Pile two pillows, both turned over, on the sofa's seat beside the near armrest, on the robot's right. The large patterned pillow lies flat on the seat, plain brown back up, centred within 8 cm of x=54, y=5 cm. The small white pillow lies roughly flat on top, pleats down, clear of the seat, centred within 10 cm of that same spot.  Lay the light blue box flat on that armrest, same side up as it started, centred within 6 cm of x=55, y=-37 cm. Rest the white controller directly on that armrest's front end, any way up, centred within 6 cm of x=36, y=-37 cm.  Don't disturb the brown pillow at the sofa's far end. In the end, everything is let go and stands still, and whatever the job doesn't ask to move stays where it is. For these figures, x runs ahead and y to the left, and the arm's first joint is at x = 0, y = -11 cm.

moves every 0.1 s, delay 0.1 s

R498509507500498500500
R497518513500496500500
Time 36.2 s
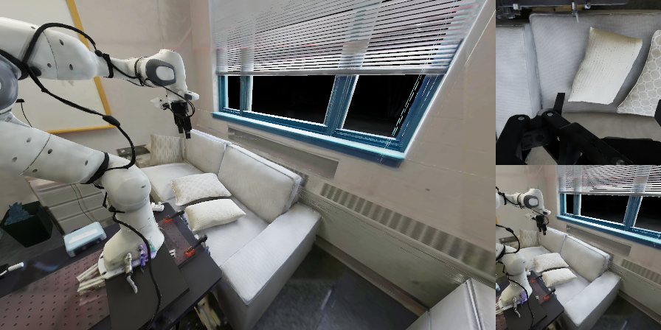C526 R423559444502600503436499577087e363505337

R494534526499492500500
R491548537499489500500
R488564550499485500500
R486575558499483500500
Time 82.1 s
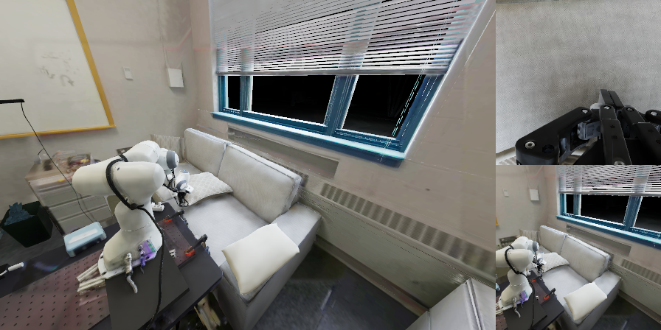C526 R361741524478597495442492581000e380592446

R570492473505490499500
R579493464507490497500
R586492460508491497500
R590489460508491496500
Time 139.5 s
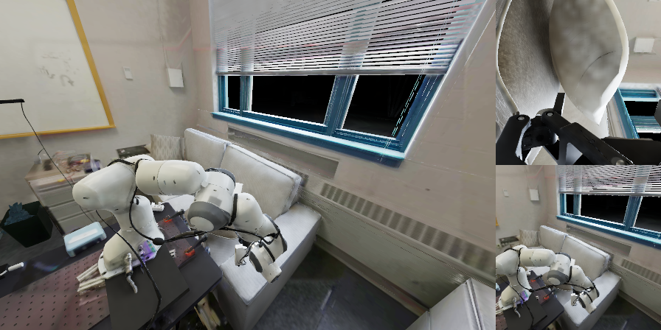C526 R489686424445501583502400503087e475580353

hold
hold
hold
hold
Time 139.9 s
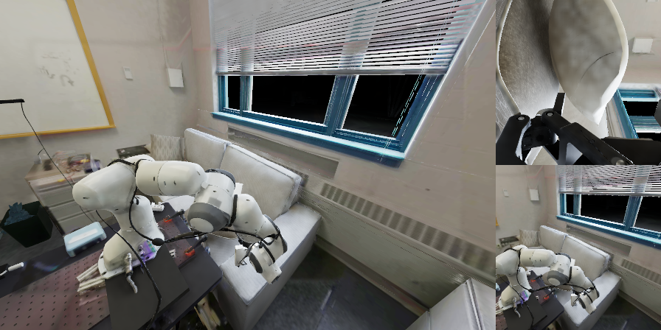C526 R489686424444500583502400502087e475581353

hold
hold
hold
hold
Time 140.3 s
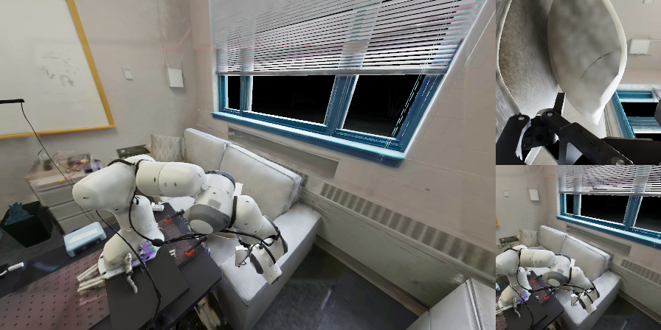C526 R489687424444499583503400501087e475582353

hold
hold
R499489497498496499488
R499479493496493497488
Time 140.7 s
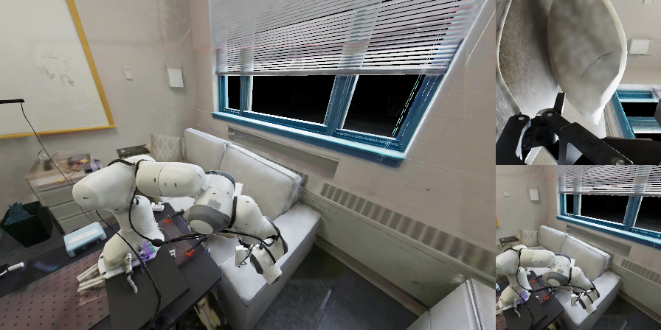C526 R489687424444499583503400501086e475581354

R499460487493487495491
R499442481490482493500
R497421475487475490500
R494407470484471488500
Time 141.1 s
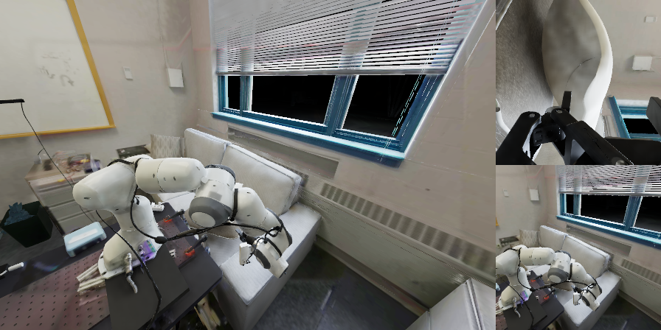C526 R490678420434504575499400505075e475573356

R487397472484467486500
R479393475484466485500
R463398490490464485500
R449405503495463485500
